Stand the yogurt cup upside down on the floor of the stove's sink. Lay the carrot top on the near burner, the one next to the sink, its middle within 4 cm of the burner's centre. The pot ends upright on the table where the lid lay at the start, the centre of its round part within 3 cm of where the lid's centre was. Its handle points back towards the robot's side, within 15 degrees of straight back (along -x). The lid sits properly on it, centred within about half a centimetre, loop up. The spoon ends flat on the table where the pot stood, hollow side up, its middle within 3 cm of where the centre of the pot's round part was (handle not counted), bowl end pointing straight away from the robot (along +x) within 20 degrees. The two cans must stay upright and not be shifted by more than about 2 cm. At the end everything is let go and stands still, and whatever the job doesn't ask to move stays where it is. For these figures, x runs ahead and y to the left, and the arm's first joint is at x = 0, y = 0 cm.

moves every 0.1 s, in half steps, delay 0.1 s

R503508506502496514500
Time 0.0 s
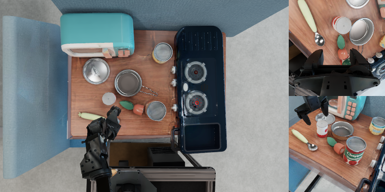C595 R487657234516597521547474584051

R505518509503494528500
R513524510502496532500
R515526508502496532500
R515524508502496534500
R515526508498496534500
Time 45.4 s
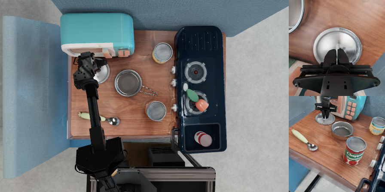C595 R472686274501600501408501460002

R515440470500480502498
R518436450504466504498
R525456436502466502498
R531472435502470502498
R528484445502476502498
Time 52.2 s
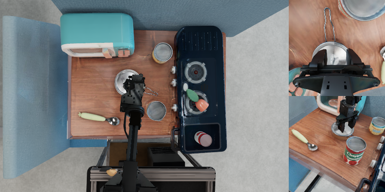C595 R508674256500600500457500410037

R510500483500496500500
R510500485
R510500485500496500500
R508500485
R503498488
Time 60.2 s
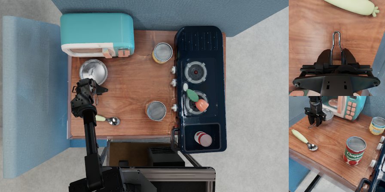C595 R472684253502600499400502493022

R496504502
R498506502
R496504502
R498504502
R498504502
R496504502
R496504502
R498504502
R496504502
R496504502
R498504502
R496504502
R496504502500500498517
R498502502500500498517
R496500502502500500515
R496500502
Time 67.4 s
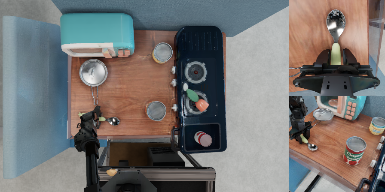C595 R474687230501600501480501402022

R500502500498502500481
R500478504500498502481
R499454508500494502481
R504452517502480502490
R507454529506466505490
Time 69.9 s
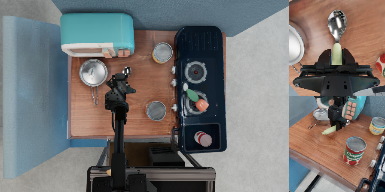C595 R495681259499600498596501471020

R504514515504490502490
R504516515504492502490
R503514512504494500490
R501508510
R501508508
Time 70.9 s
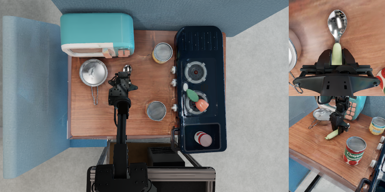C595 R496687261498600499598502478020

R500500504
R499500506
R499500506
R500500504
hold
R500500504
R500500504
R500500504
R500498504
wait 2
R500498502500498500517
R500498502500498500517
R500498500500500500515
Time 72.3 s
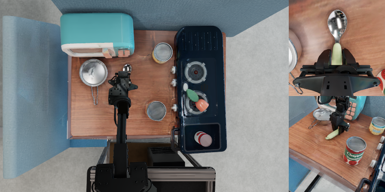C595 R496687262498600500598502479033

hold
R498480496
R497462492498500500500
R481444470
R467432452502500498500
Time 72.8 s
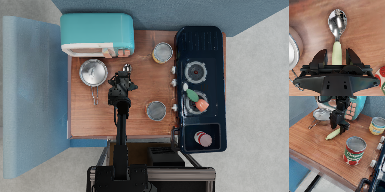C595 R495682260498600500598502479036

R462442441
R465458450
R475470457
R482476466
R488482479
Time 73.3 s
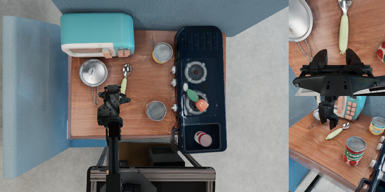C595 R489673250497600500598503478036

R490486481
R490488479
R490488479
R490488481
R492488481496500498500
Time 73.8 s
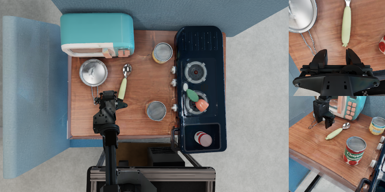C595 R486671246497600500598503478036

R492488481
R494490481
R496492485
R497494492
R499496494
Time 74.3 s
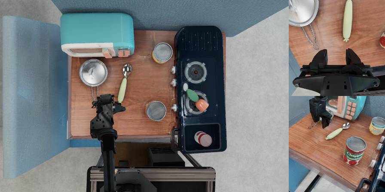C595 R485669244498600499598502479036

R499496494
R501496494
R501496494
R501496494
R499496494
R499498494
hold
R500498496
hold
R500498496
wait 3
R500498496
hold
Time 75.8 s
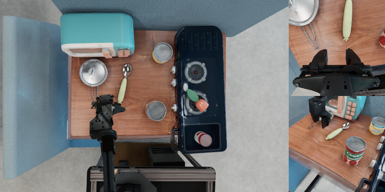C595 R485669244498600499598502479036

hold
hold
hold
hold
hold
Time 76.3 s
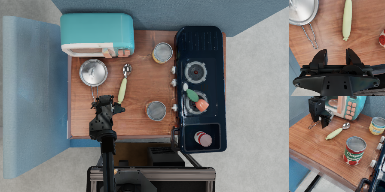C595 R485669243498600499598501479036

hold
hold
hold
hold
hold
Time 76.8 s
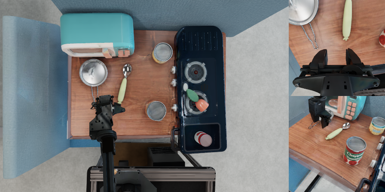C595 R485669243498600499598501479036

hold
hold
hold
hold
hold
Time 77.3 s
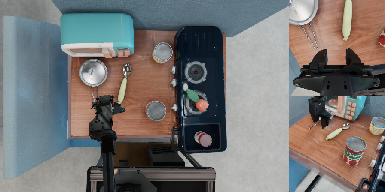C595 R485669243498600499598501479036

done
